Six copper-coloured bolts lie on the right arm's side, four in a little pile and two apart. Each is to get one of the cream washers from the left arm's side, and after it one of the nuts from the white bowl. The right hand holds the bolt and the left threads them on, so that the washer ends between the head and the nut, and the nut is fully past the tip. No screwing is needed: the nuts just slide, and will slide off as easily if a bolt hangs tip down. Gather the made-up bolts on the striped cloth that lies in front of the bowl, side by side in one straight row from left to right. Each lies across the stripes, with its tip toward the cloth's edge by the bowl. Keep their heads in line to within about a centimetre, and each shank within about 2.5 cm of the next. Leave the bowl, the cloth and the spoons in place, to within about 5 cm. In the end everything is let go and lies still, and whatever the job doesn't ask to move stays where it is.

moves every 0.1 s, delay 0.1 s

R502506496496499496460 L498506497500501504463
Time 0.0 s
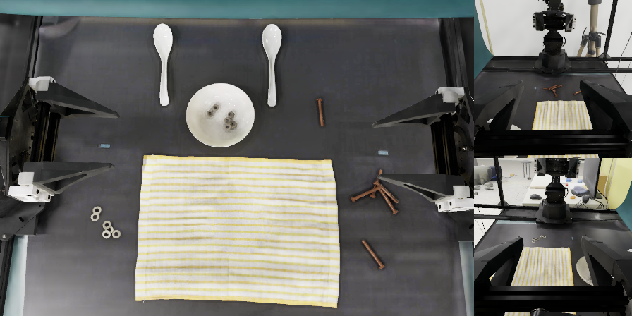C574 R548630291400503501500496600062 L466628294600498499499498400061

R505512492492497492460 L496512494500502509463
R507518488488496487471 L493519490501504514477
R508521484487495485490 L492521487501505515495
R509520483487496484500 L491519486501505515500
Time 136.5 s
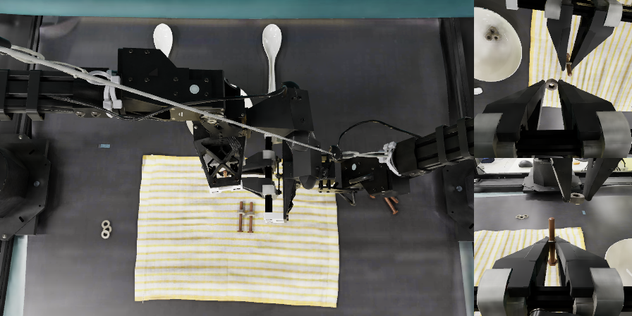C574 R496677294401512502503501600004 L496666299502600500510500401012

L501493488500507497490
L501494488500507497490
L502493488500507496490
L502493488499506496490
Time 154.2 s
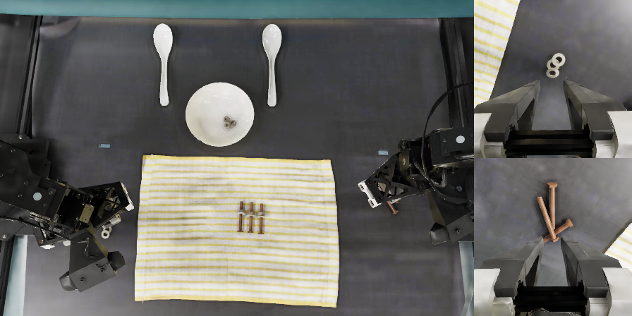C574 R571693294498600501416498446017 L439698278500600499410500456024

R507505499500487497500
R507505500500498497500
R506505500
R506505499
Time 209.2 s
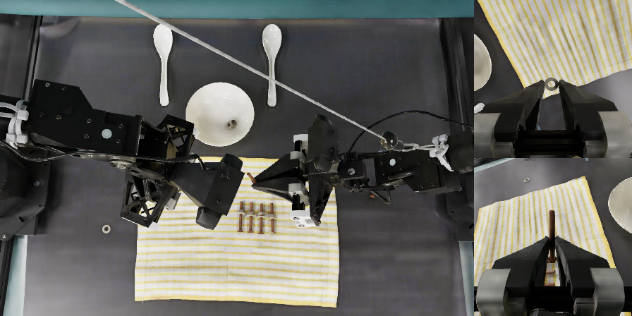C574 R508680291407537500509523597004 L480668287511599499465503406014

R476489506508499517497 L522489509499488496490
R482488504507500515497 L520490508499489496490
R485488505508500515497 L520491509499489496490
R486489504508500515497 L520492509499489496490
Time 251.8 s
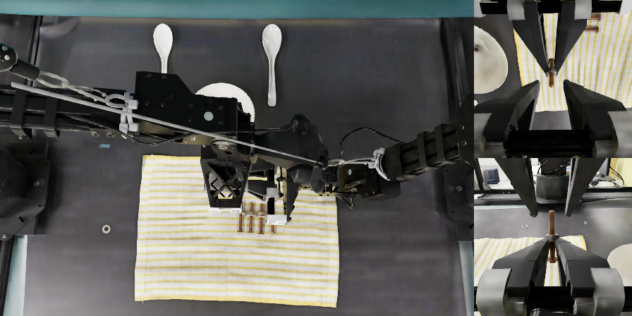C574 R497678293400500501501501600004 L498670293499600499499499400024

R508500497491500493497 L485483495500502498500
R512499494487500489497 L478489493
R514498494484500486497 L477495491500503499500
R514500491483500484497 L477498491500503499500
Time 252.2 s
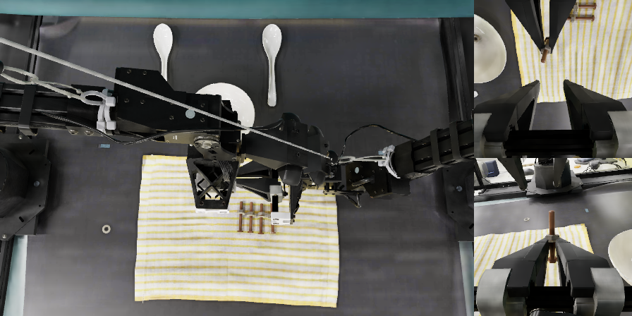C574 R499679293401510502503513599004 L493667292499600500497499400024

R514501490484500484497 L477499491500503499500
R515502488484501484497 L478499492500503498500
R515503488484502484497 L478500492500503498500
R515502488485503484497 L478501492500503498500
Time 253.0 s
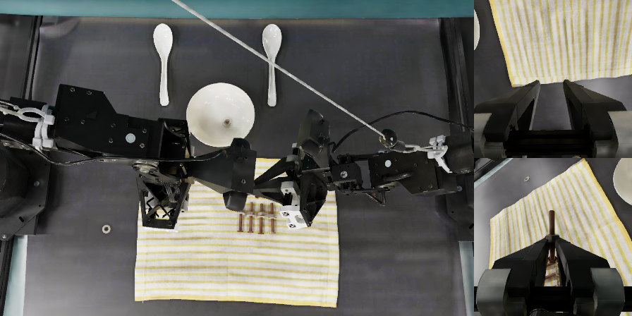C574 R509681289412548498524547585004 L476670286499600500491500400024

R509500488487506484497 L479504492500504499500
R509500487487507484497 L478505493500504499500
R508501488488507484497 L478506493500504499500
R508501488489507484497 L479508493500504499500
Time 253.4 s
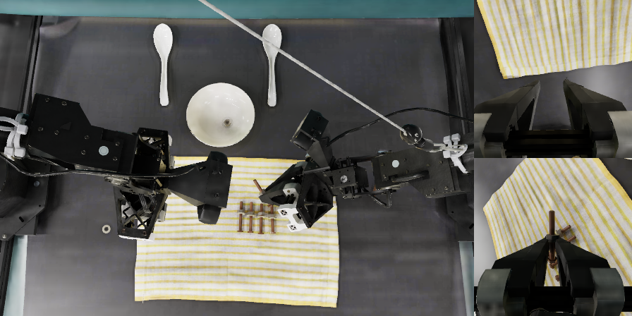C574 R514683285424565496543554572004 L468672283499600500487500401024

R507501488490508484497 L480508493500504499500
R507502488489509484497 L479509492500504499500
R506503488489510484497 L479509493500504499500
R506505488491511484497 L480510493500505499500
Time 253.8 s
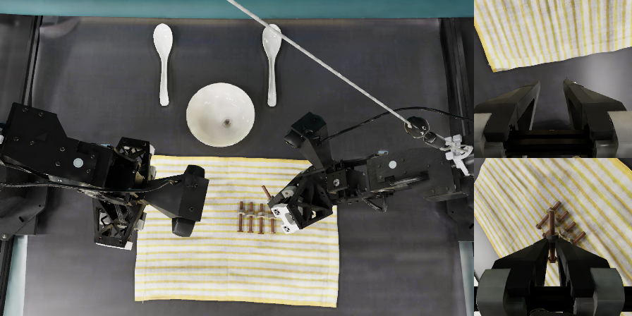C574 R518685282439579495562552558004 L461675281499600500482500402024

R506507488492511483497 L480511493500505499500
R506512489494511482497 L480513493500505500500
R505513490495512482497 L481513493500505500500
R505515491496512482497 L481514493500505500500
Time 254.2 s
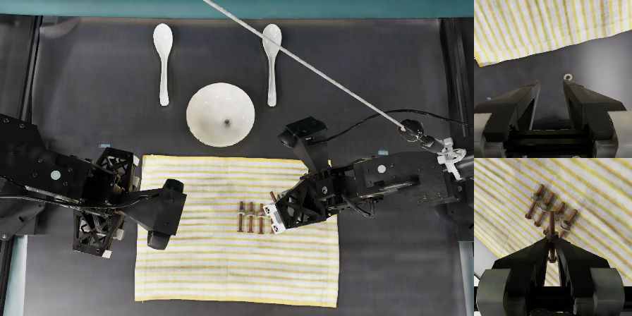C574 R521687279455589495580543541004 L454679278500600500477500403024

R504514492496512483497 L481514494500505500500
R503516494497513483497 L482515494500505500500
R502516495498514483497 L482517494500505500500
R502517495499515482497 L484518494500505500500
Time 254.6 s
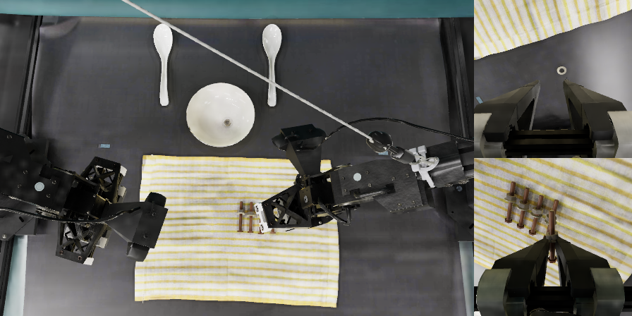C574 R523692278473596496593527523004 L447684276500600500471500404024

R501516495500514483497 L485519494500505500500
R501510497500508489497 L490513497500503500500
R500509497501507491497 L492512498500503500500
R500510498501508491497 L493513498
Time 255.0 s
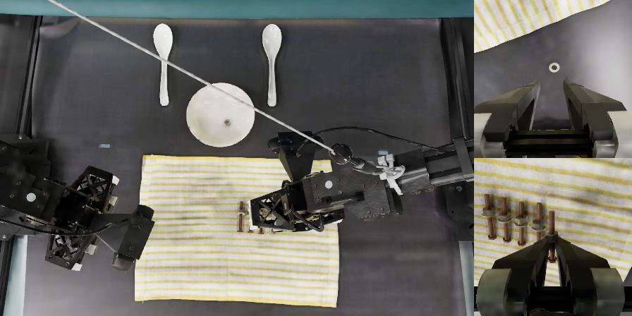C574 R524696277489599498599511507004 L442689275500600500466500406024

R500511497501507491497 L492515498500503500500
R500507497501504494497 L495511499
R500505497501502496497 L496510499
R499504497501501497497 L497511500
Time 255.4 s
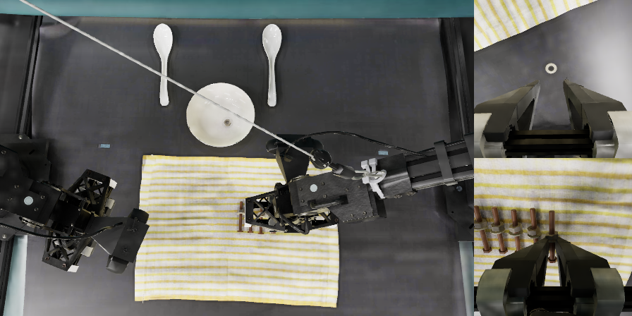C574 R524698277497600499600503498004 L441693274502600499465500406024

R500505497501501497497 L497512500
R500505498500501497497 L497512499
R500505498500502497497 L497512500
R499504498 L497511500
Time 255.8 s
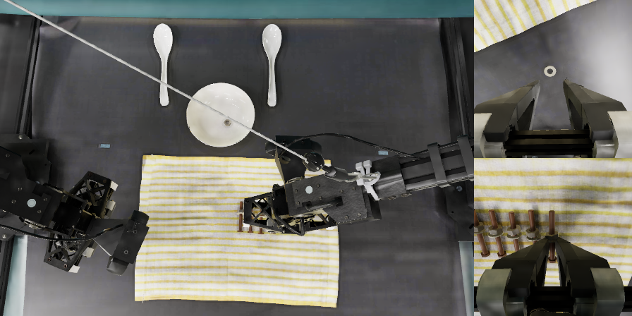C574 R524700277499600499600501496004 L440695274502600499464500407024

R500504498 L498508500
R500502498 L497505500
R499502499 L498504500
R500502499 L498504501
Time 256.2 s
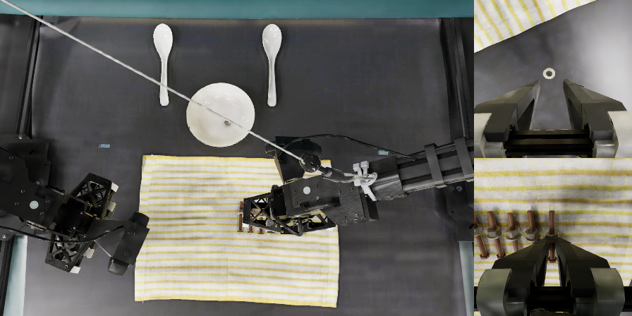C574 R524700277500600499600500495004 L440697274502600499464500407024

R500502499 L498503501
L498503501
R499499498 L499502501
hold
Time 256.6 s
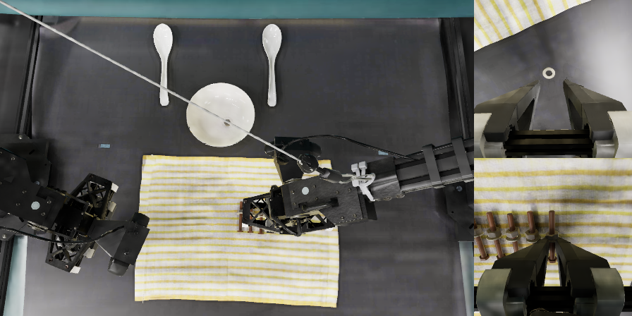C574 R524700277500600499600500495004 L439698274501600499464500407024

hold
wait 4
R500503500
R499505500
R500505500
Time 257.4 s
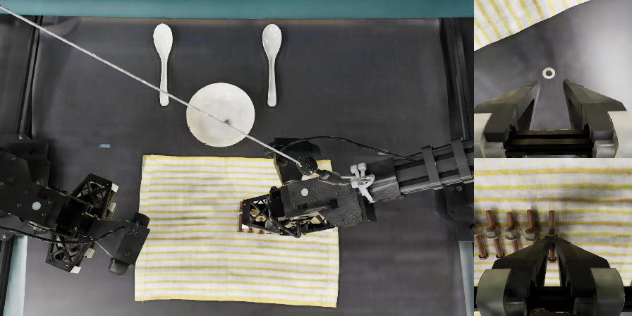C574 R524701277501600499600499495004 L439698274500600500464500407024

R500503500
R500502500501500500514
R500501500500500500506
hold
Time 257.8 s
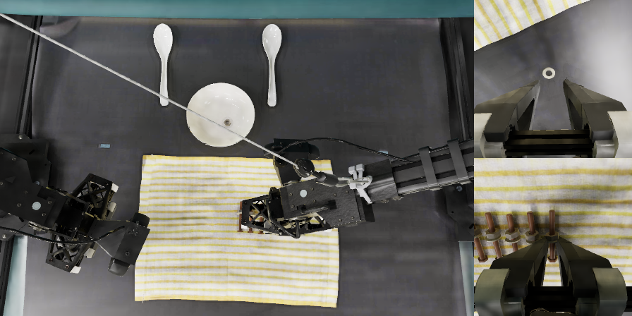C574 R524702277501600500600499495012 L439698274500600500464500407024

hold
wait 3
R500493501500500502500
R500487501500500503500
R499474504500501504500
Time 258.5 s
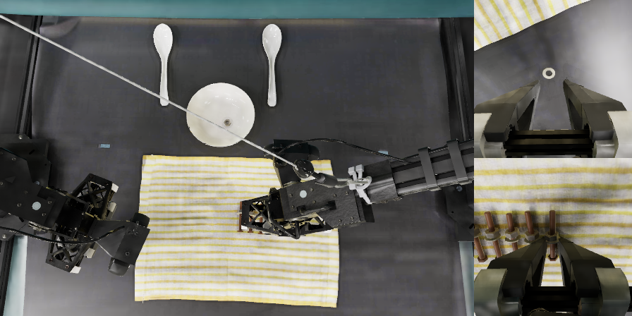C574 R523702276500600499600500495009 L439698274500600500464500407024

R499463506500502504500
R515461511500504502509
R530462515500506500509
R540472518500507499505
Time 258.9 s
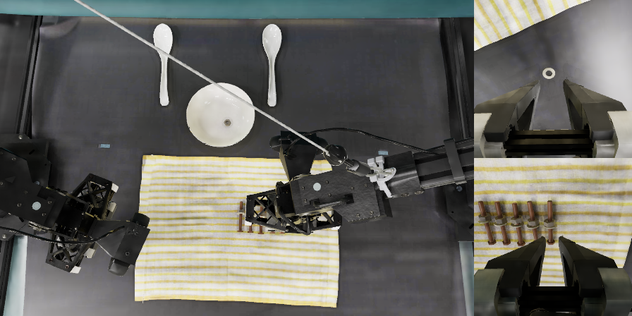C574 R526692277498600499600502494015 L439698274500600500464500407024

R542482518500508499500
R537489515500507499500
R537494515500508499500
R540497516500508500500
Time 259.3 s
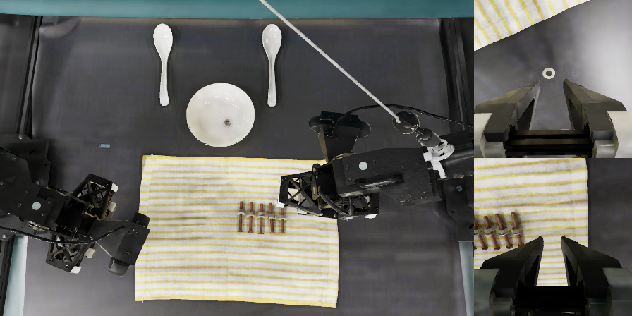C574 R540685283499600499599501485017 L439698274500600500464500407024

R538499515500508500500
R538502515500509499500
R540505516500509499500
R538506515500509499500
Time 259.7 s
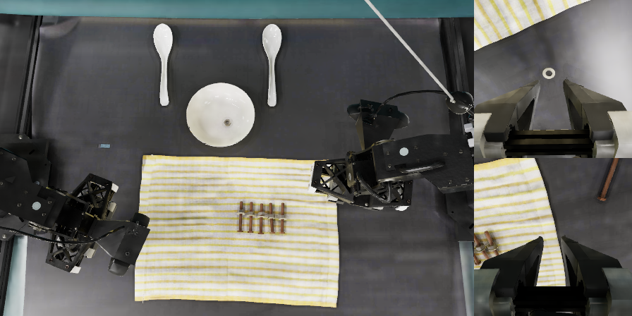C574 R553686287499600499597501477017 L439698274500600500464500407024

R534509514500509499500
R529511511500508499500
R525511510500508498500
R521510508500507498500
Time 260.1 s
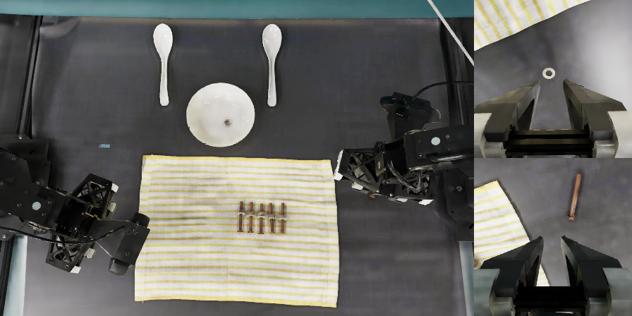C574 R562688290499600499595501470017 L439698274500600500464500407024

R518509507500505498500
R511506505500504499500
R509507504500503499500
R508509503500503499500
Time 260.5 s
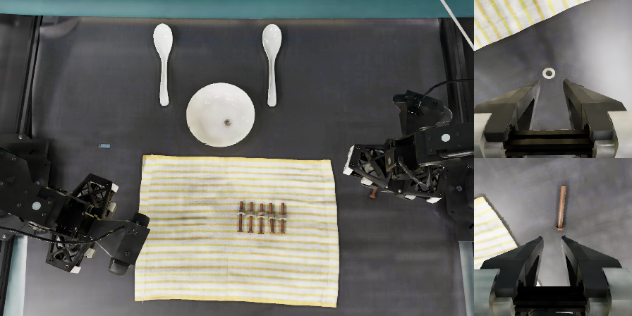C574 R566690292499600499594501466017 L439698274500600500464500407024

R509510503500504499500
R509511503500504498500
R509511504500504498500
R509510504500503498500
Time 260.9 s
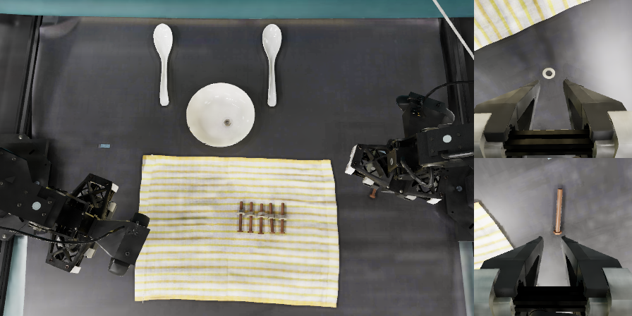C574 R567692292498600500593501464017 L439698274500600500464500407024

R507508503500503497500
R506506502500502497500
R506506501500502497500
R506505502500502497500
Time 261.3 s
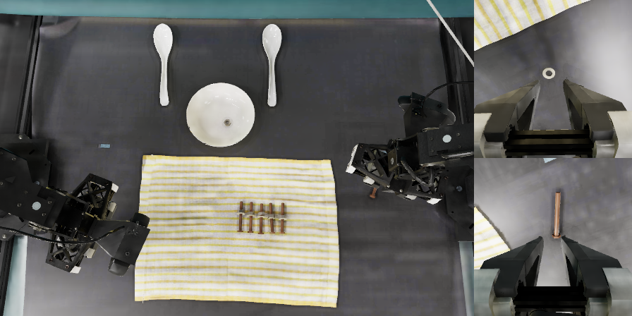C574 R567693293498600500593501462017 L439698274500600500464500407024

R506505502
R505504501
R503503501
R502501501
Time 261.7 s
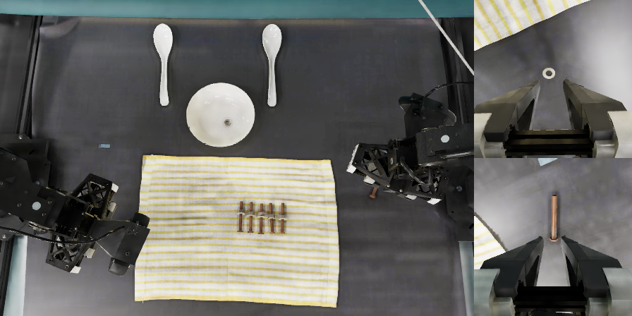C574 R568694293500600499592500461017 L439698274500600500464500407024

R502501500
hold
hold
hold
